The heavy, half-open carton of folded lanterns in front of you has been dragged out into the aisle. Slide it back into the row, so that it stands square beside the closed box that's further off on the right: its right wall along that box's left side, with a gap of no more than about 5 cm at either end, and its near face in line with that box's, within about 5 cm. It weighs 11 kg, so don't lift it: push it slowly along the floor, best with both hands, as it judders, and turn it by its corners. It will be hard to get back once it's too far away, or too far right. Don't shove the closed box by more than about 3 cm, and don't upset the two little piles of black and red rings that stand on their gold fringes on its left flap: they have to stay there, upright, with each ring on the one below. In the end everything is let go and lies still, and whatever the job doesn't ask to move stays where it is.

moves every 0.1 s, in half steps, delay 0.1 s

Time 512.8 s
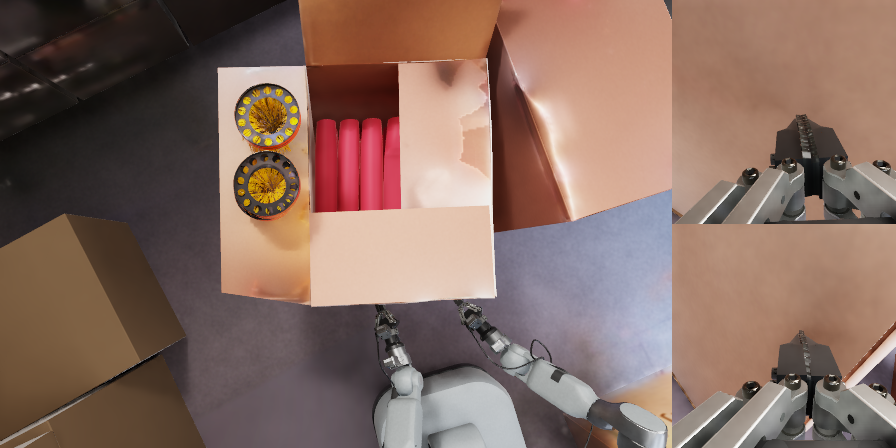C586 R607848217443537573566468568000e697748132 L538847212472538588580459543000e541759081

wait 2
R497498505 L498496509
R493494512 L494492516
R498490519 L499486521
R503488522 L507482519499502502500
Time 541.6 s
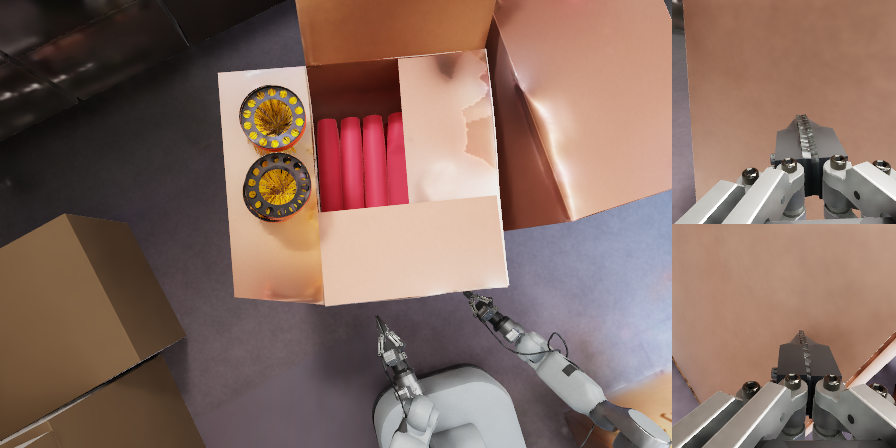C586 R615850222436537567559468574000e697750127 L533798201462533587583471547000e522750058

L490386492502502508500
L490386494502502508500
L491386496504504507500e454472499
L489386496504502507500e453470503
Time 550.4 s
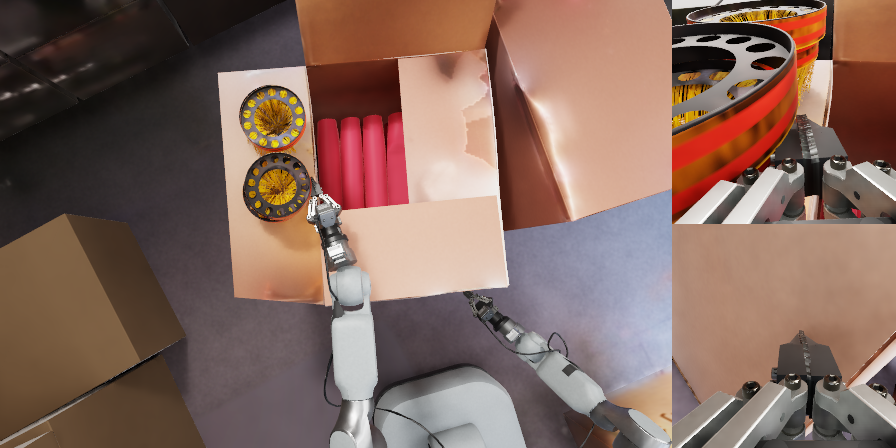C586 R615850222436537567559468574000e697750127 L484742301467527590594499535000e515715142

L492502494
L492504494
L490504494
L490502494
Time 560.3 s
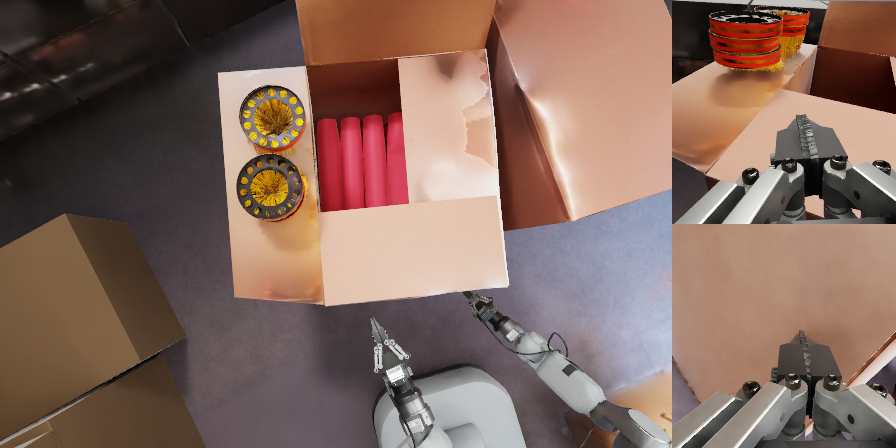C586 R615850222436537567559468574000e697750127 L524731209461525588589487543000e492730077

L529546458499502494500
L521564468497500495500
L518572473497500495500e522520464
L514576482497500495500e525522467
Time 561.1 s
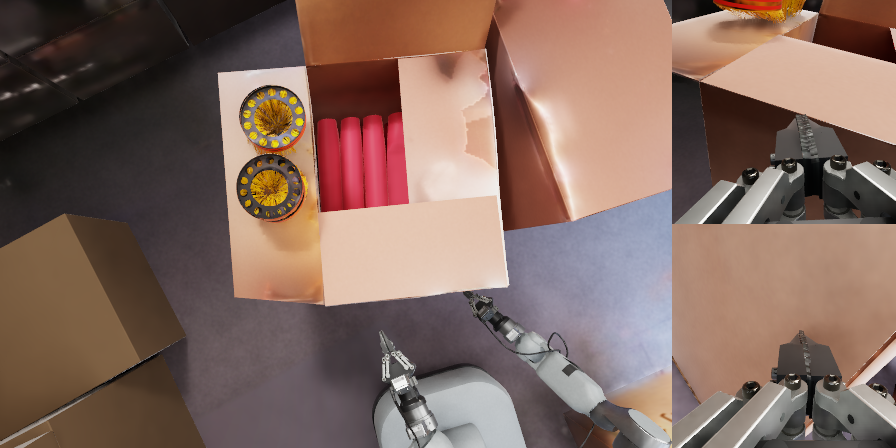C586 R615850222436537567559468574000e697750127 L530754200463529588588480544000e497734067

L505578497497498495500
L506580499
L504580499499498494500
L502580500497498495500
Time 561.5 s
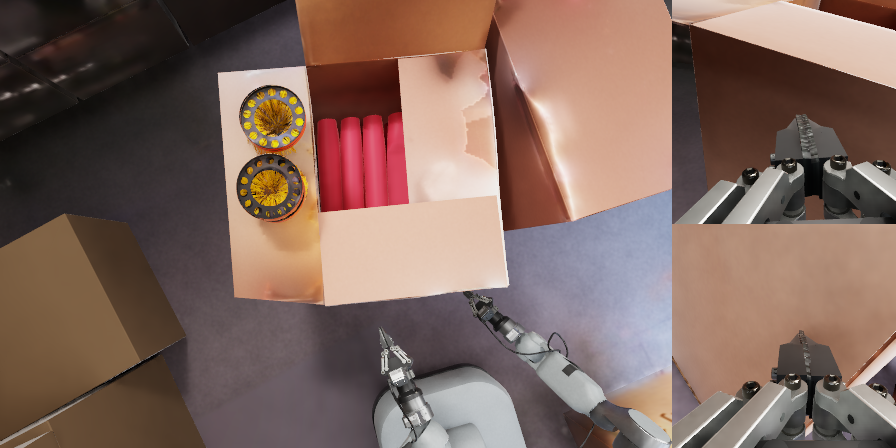C586 R615850222436537567559468574000e697750127 L531771200463531588586476545000e501738065

L502578501497500495500
L503580503499500494500
L500580502497498497500
L502580501497498497500
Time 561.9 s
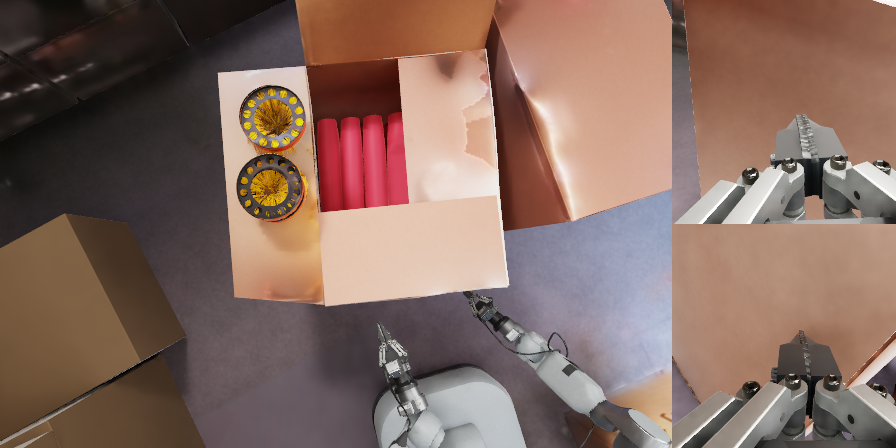C586 R615850222436537567559468574000e697750127 L532785201464533587585474545000e505741065

L503578503499498494500
L500580502497498495500
L501580504497500495500
L501578506497500495500
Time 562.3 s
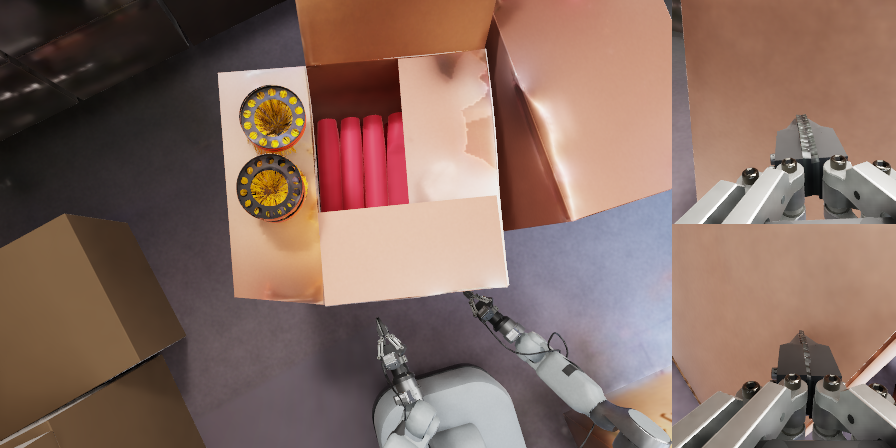C586 R615850222436537567559468574000e697750127 L533798202465535587584470546000e509744067

L499576506499498496500
L500574508499498496500
L500578508497498495500
L498574511
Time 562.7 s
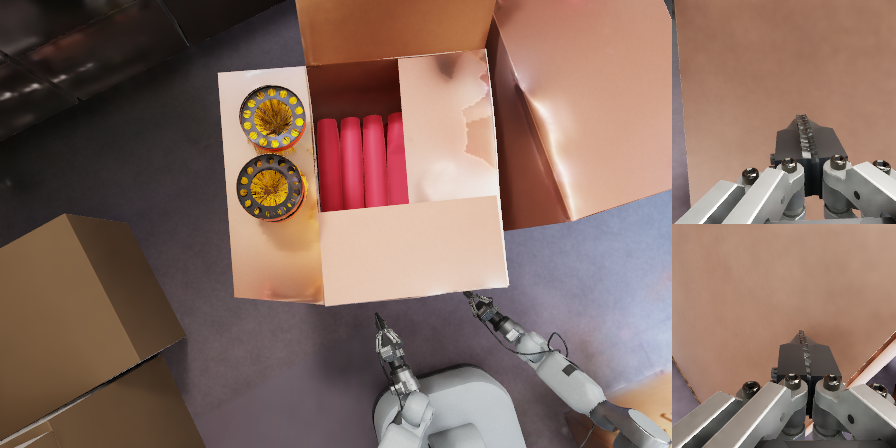C586 R615850222436537567559468574000e697750127 L533815203466537586582467547000e516749069

L499574513499498496500e546526512
L499576515499498494500e552526512
L493576512497496495500
L490572517497498497500
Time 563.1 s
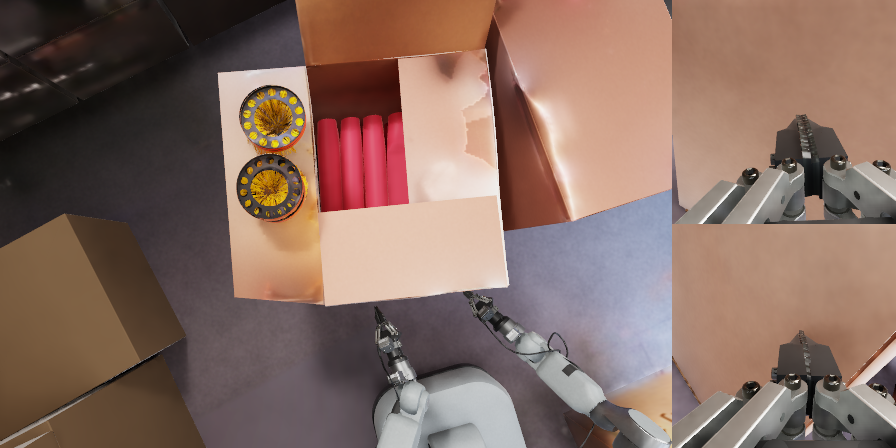C586 R615850222436537567559468574000e697750127 L534828206467539586581464547000e523753072

L491558525499498496500
L491548523e543516525
L494538520e542514519
L493532512498498499500
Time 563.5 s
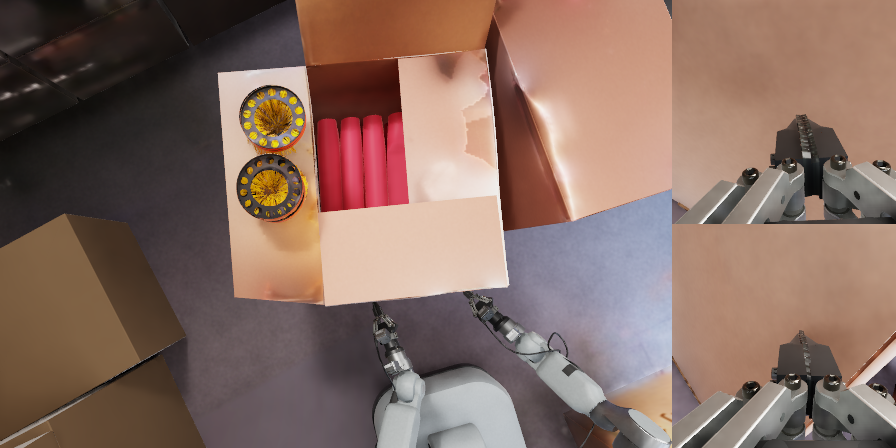C586 R615850222436537567559468574000e697750127 L534840211467540586580462548000e531756078

L492524510
L495518512500498498500
L498516511
L498514511
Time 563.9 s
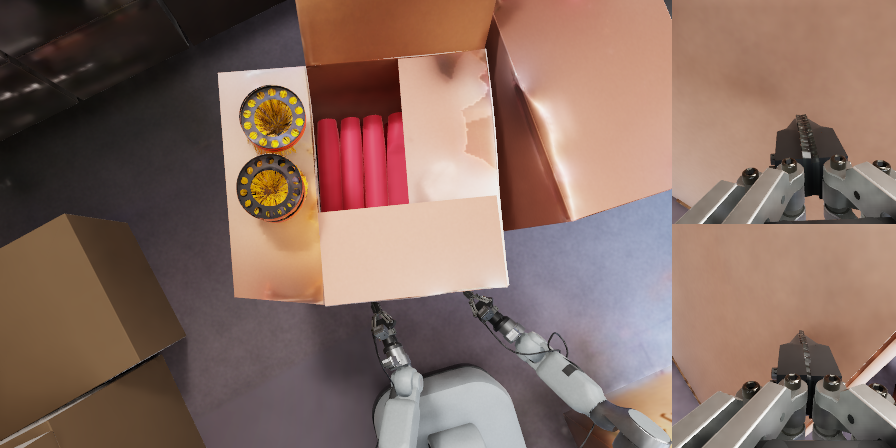C586 R615850222436537567559468574000e697750127 L533844212467541585579462548000e534757081

L498512511500500498500
L498512509e518504506
L498512509e520506506
L499512504
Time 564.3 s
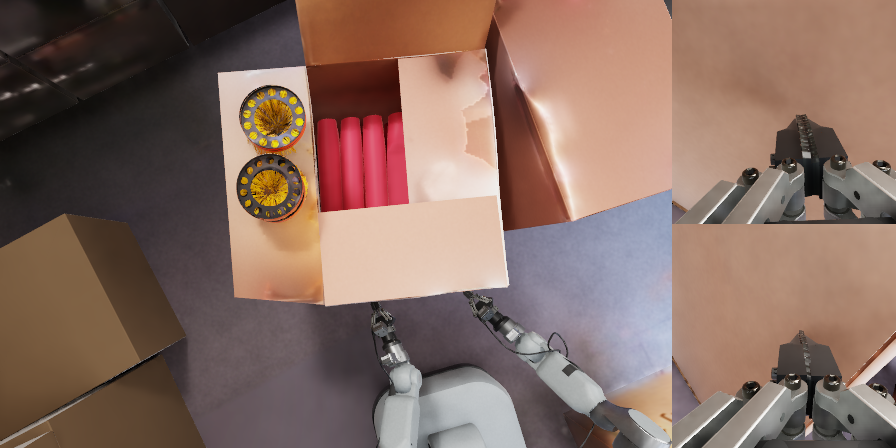C586 R615850222436537567559468574000e697750127 L533846214468541585579461548000e536758083

L499508502
L499502504
hold
hold
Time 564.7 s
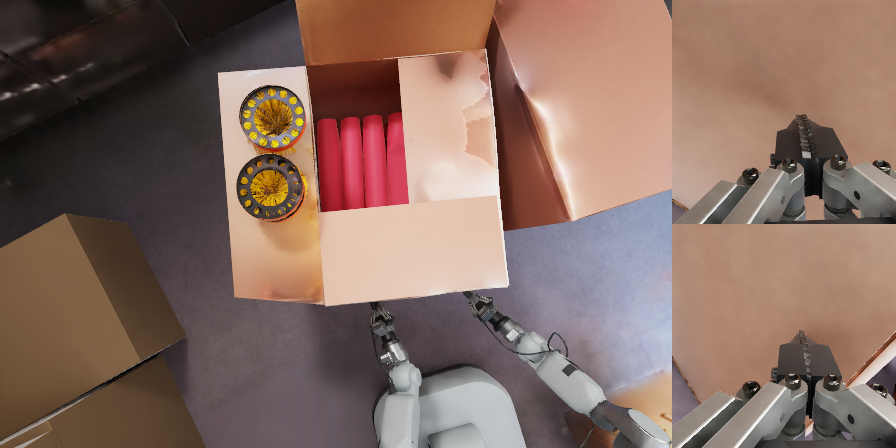C586 R615850222436537567559468574000e697750127 L532847214468541585579462548000e538758084

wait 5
R498494511 L492496508
R497486523 L481492517
R501482529500504500500 L486484520504500499500
R508482527500508502500 L498482517508498500500
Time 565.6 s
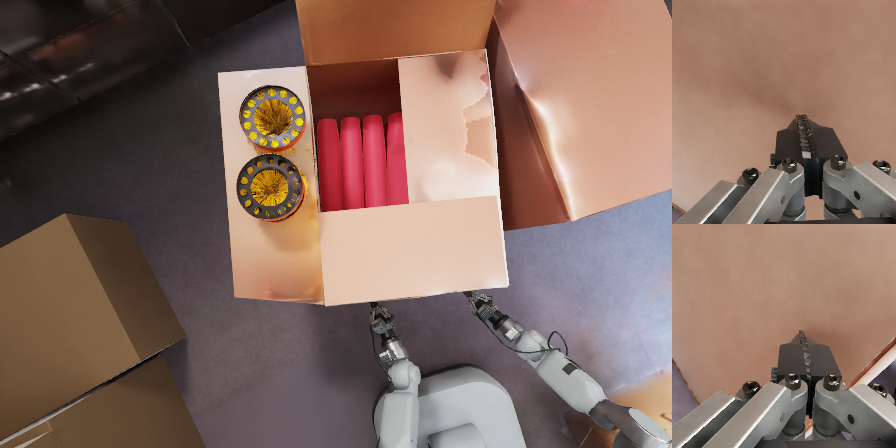C586 R615849224436538567559468574000e697750128 L531846217468541585578461548000e538758085

R509488519500506502500 L508484515506498501500
R510492514 L512486516
R518482531504506499500 L513478520504502501500
R526470549508510500500 L519468526508506500500
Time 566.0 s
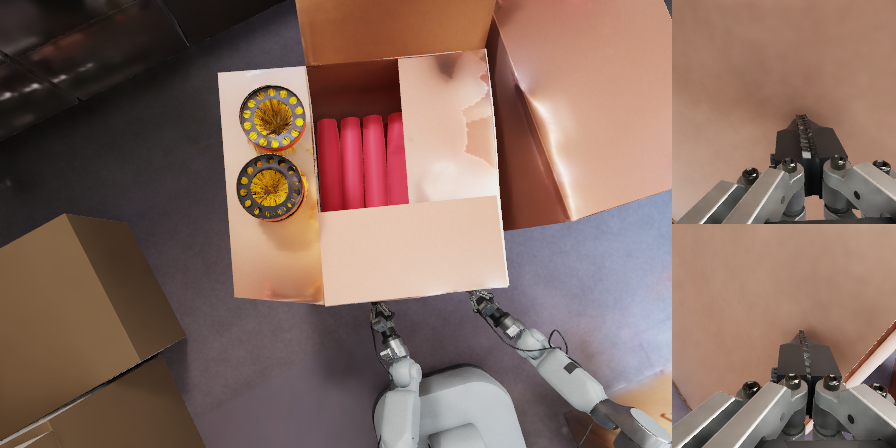C586 R616847227438538569561469572000e697750128 L532844219467539586578460548000e539758086

R535458568511512502500 L525458537512506499500
R543446584511514504500 L534446547514508499500
R546444588513516503500 L534444549514508497500
R547442592513518503500e502496508 L537440551514508497500
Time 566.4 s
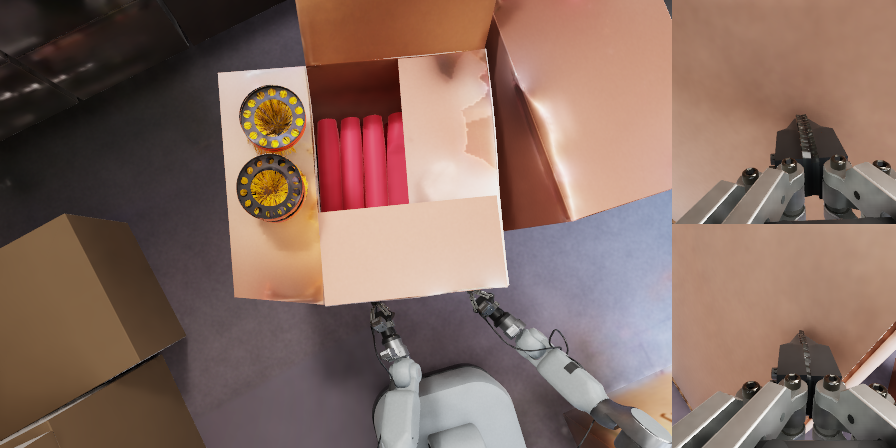C586 R616847227438538568561468573000e697749128 L532844219467539586578459548000e539758086

R551442595513516503500 L541440552514508499500
R554442598512516505500 L544442553514506499500
R554442598514516505500 L544442553514504499500
R554442598514516505500 L546442555515506501500
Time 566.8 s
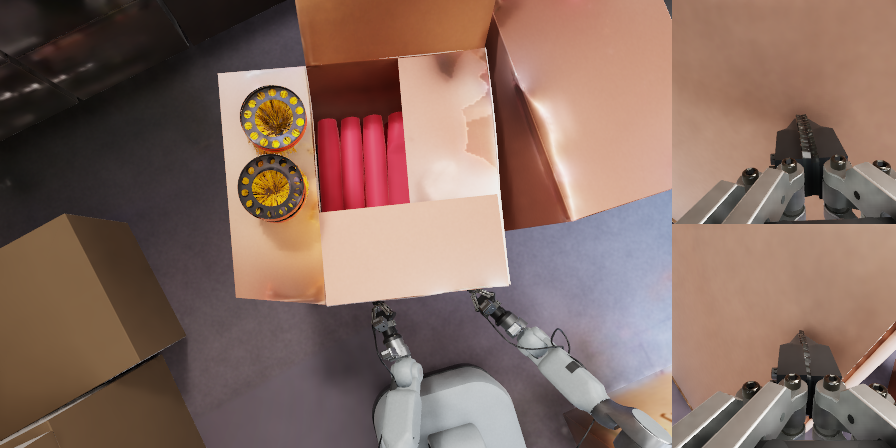C586 R617847228437538568560468574000e697750128 L533844219466539586577459549000e539758087

R557442602514516505500 L548442556515506501500
R557442602514516505500 L548442556514506499500
R558442603511516504500 L549442558514506499500
R558440603511516504500 L549442558515508501500
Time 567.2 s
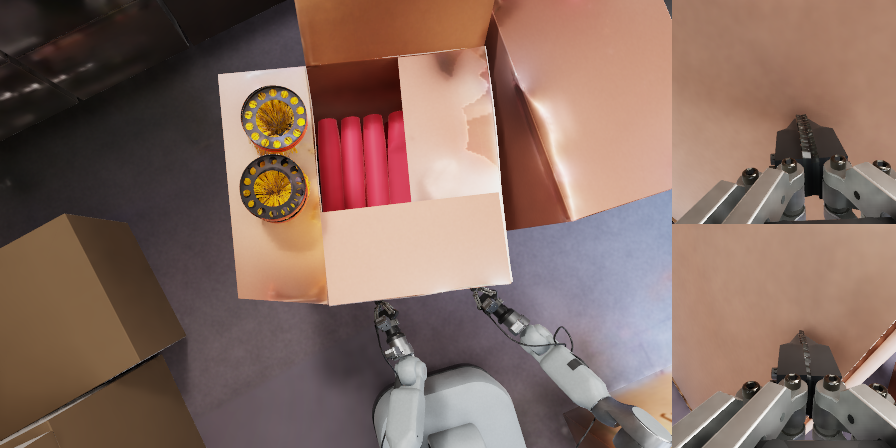C586 R619847229436537567559468574000e697749129 L535844220464539585576459551000e541759088

R500500500500500500500 L500500500500500500500
R500500500
R499494504 L495494503
R499494502 L495494503
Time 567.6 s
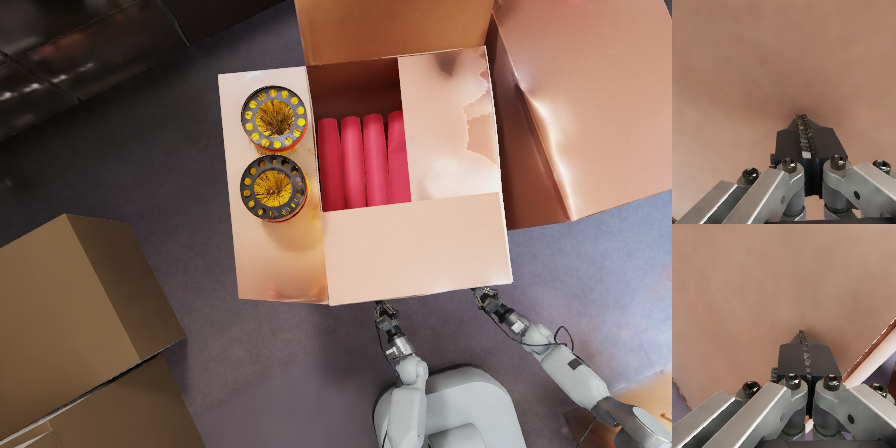C586 R619847229436538567559468574000e697749129 L535844220465539585576459551000e542759088

R499494504 L497494503
R499494504 L497494503
R499494504 L497494503
R499494504 L497494503
R499494504 L497494503
R499500496 L497502495
R500504492 L496508491
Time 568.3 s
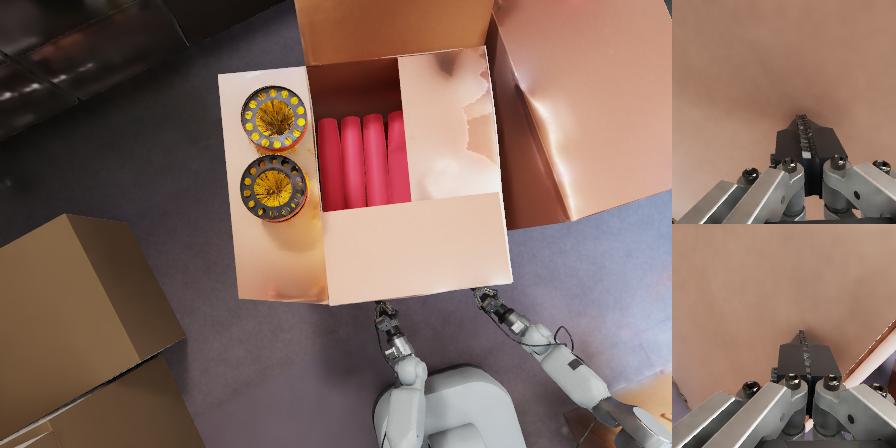C586 R619847229436538567559468574000e697749129 L535843219465539585576458550000e541759087

R499508488 L497512486
R500512484 L498518482
R502516481 L504522481
R502516481 L503524479
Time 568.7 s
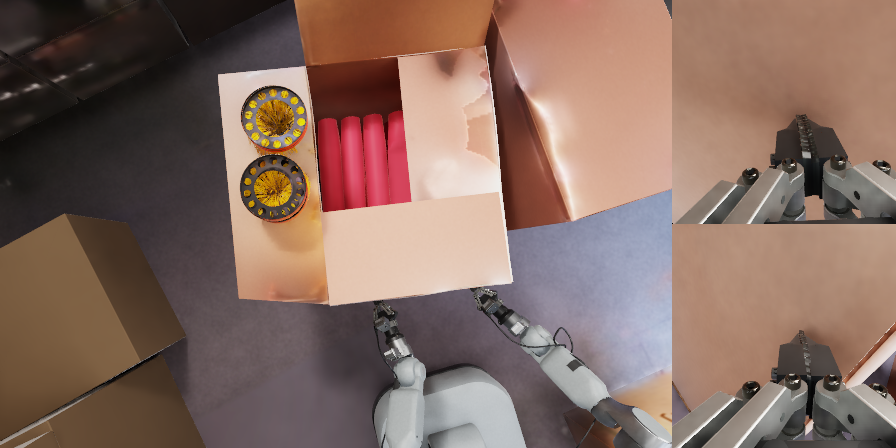C586 R619847228436536568559467574000e697750128 L534844218465537586576458550000e541759087

R500516482 L506522480
R500514484 L504518483
R501512487 L505516486
R502510491 L506512490
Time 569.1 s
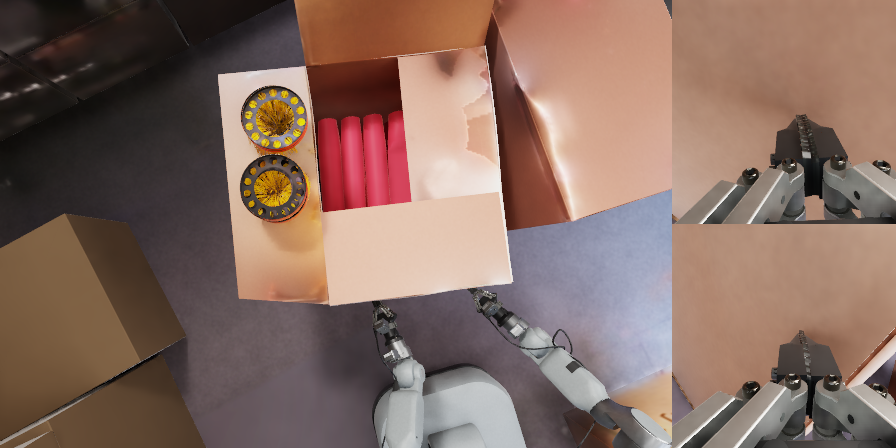C586 R618848227436536568559467574000e697750128 L533845217465537586576458550000e542759086

R501508494 L504512493
R501508494 L506512492
R501508494 L506510492
R499506494 L505506495
R499504496 L503506495
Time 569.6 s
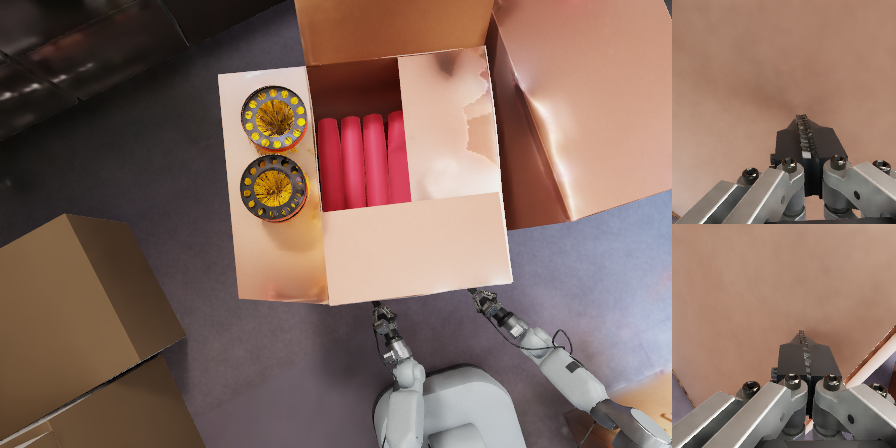C586 R619848226436537567559468574000e696750128 L534846216465538585576459550000e542759086

L503504497
L504502499
hold
hold
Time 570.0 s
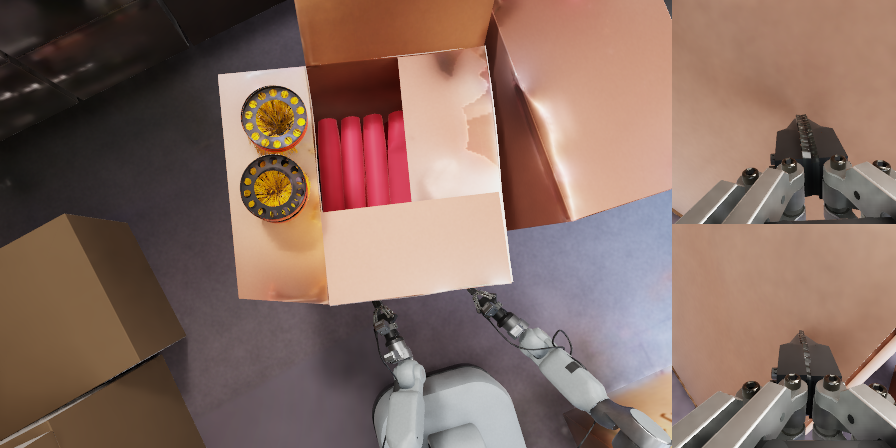C586 R618849226436537567559468574000e696750128 L534847216465538585576459550000e542759086

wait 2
R498496507 L495496505
R495492514 L491492513
R499486521500502502500 L494484520501502504500
R502484524499506502500 L499480521501504506500
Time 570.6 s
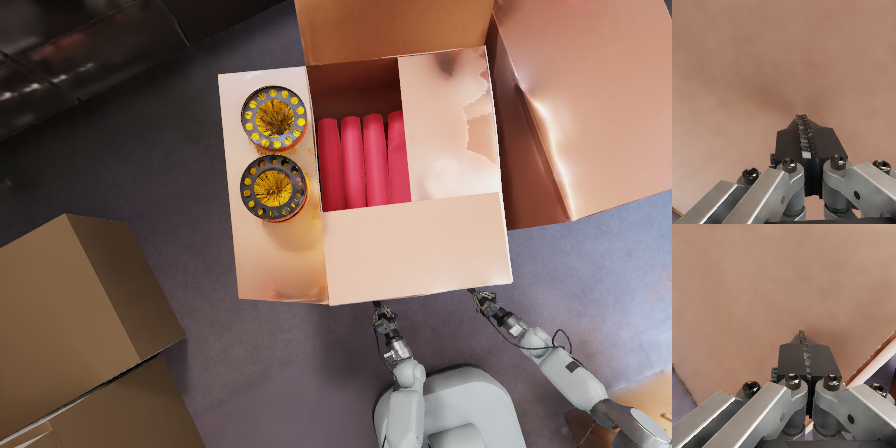C586 R618849227436538567559468574000e697750128 L534846217465539585577459550000e542759087

R508484523 L507480521
R507482521 L507480519
R517476535506504501500 L510472524504502501500
R522466550509508502500 L515468527508504500500
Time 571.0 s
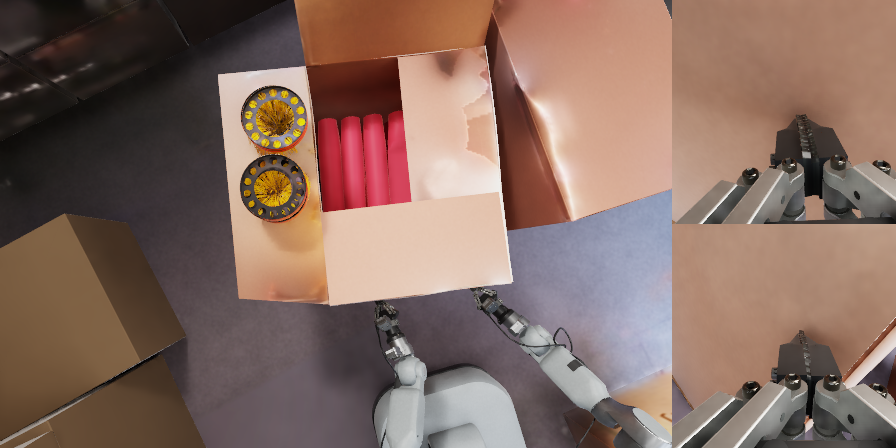C586 R619847229437538568560469573000e697749129 L535844220465539586578461549000e541759088

R528456565511512504500 L521458536512504499500
R536444582514514505500 L530446546514506499500
R539440585514514505500 L530446548514506497500
R540438589514516505500 L532442550514506497500
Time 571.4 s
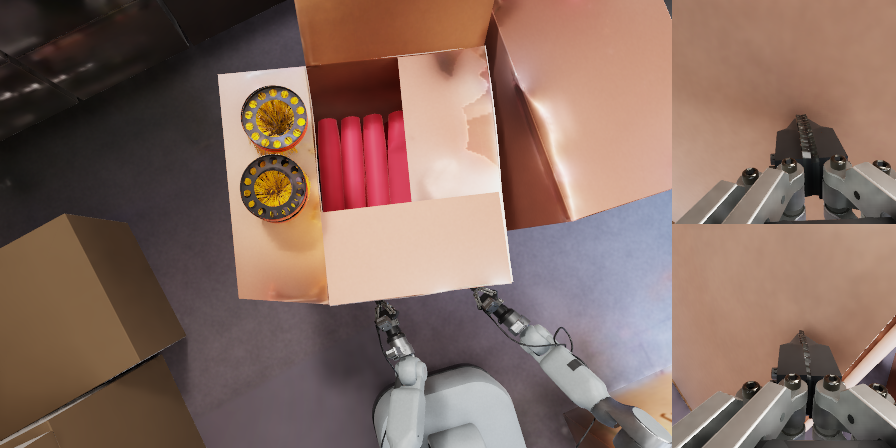C586 R619847229437538568560468574000e697750129 L535844220465538586577460549000e541759088

R545438592514516505500e498496511 L535442553514506499500
R547438596514514505500e497496513 L540444554514506499500
R550438599512516507500 L544444555514506499500
R553438602514518505500 L546444557514506499500
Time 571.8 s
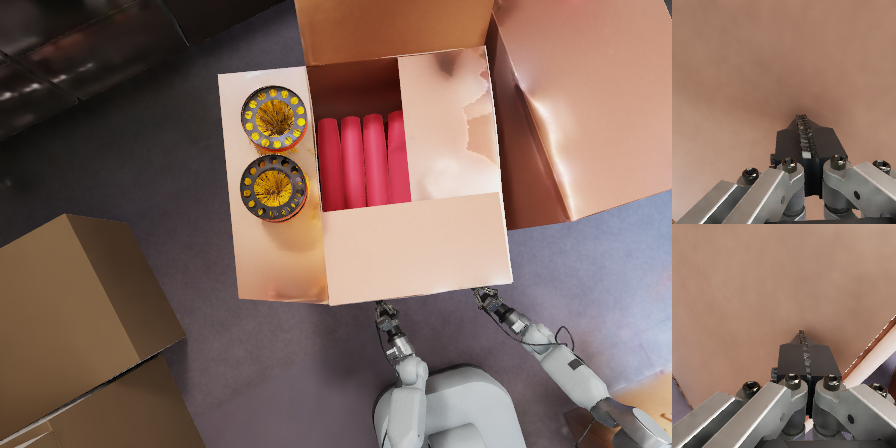C586 R619847229435538566558469575000e696750128 L535844220464538585576460551000e542759088

R556438604514518505500 L551444558514508499500
R558438607514518505500 L553444559514508499500
R563438610514518505500 L558444560512508499500
R566438614514520505500 L560444562512510499500
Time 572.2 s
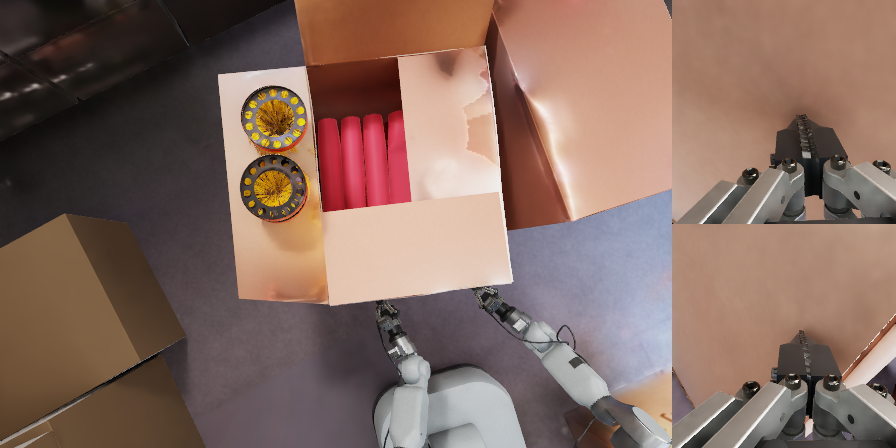C586 R619847230433538564556469577000e696750129 L535844220461538584575460552000e543759089

R566438614514522505500 L560442562514512499500
R559438609513522503500 L556444561514512499500
R500500500500500500500 L500500500500500500500
L500500500
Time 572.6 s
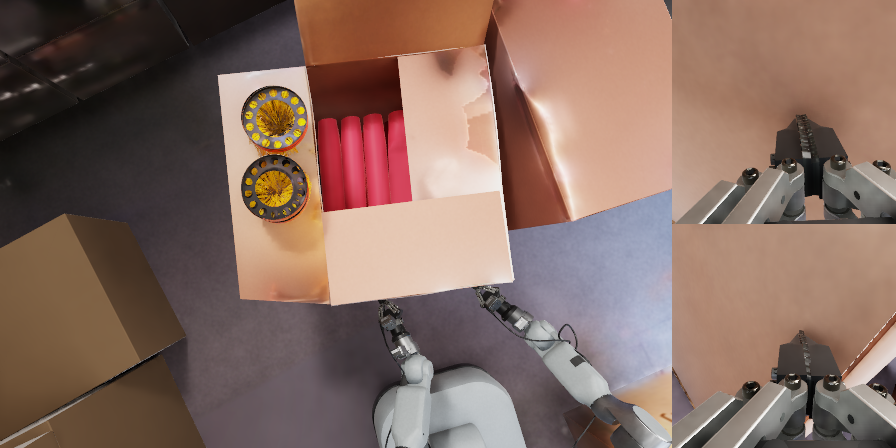C586 R620847230433538564556469577000e696750130 L537845218461539583575461553000e544759089

R507494511 L505490513
R505494511 L502494508
R505494511 L497498503
R505494511 L497498503
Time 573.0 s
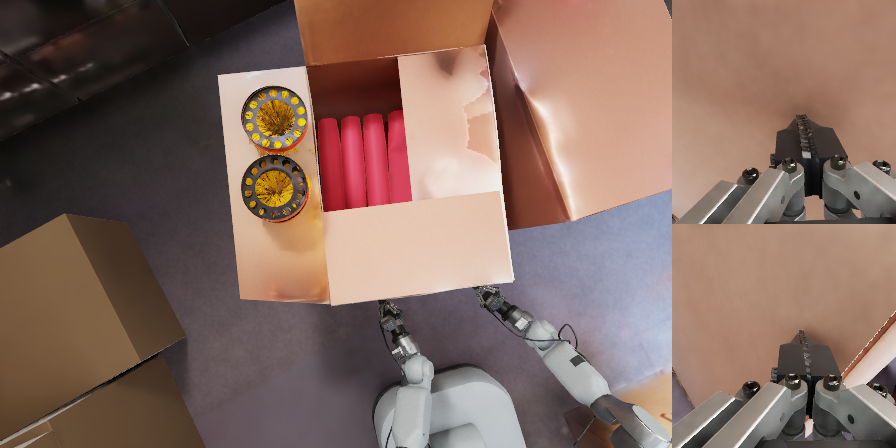C586 R620847230433537564556469577000e695750130 L538844219461538584575460553000e544759089

R504494509 L497496503
R504496509 L499496502
R504496509 L499498502
R504496509
R504496509
R504496509
R504496509
R505500503 L498506492
R505504497 L497510488
R504506493 L498516484
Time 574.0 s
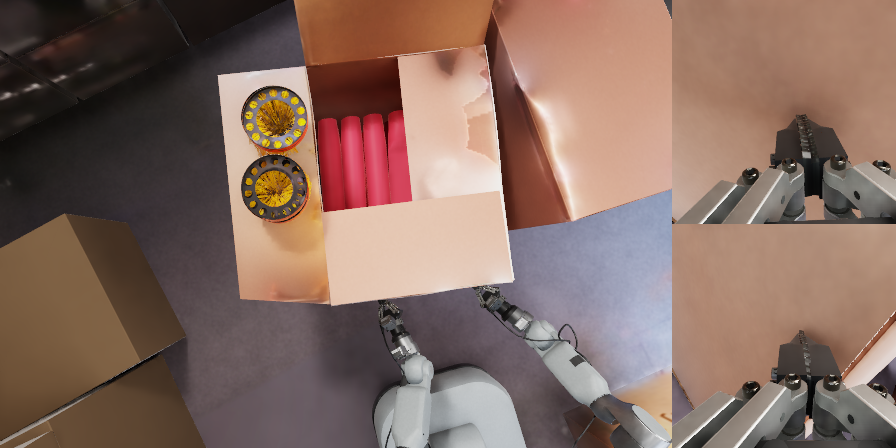C586 R620847230433537564556469577000e695750130 L537844219462538584575460552000e544759089

R505510488 L498514484
R505512486 L501512485
R502514481 L501512485
R495514479 L499514486
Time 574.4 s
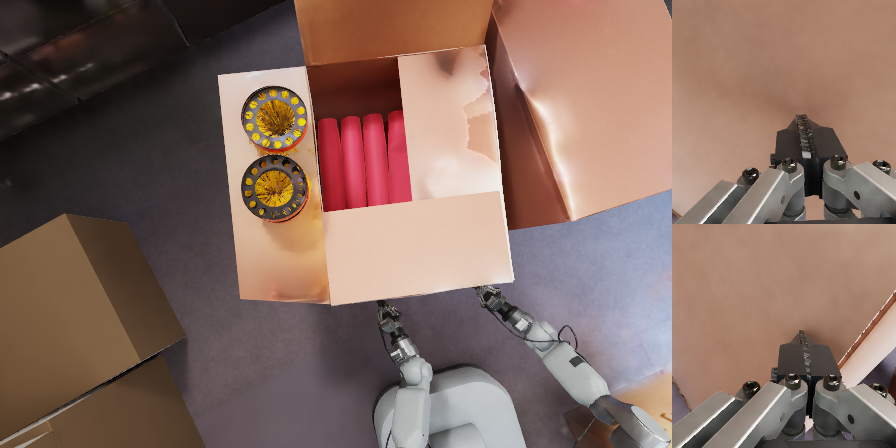C586 R622848230434536566558468575000e695750130 L537846217461538584575460552000e545759088

R493512479 L500512490
R494508483 L501506494
R494508485 L501502498
R492508485
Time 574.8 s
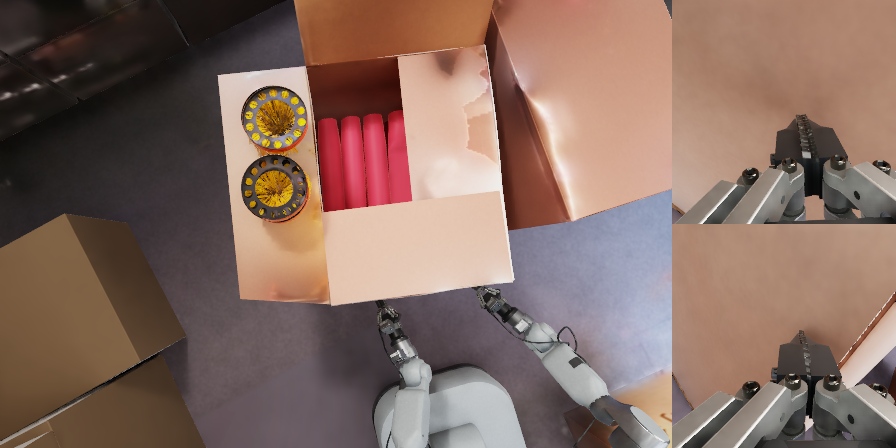C586 R622849229434536566558468575000e695750129 L537847216461538584575461553000e545759088

R492506485
R492506485
R493504489
R497502495
R497502497
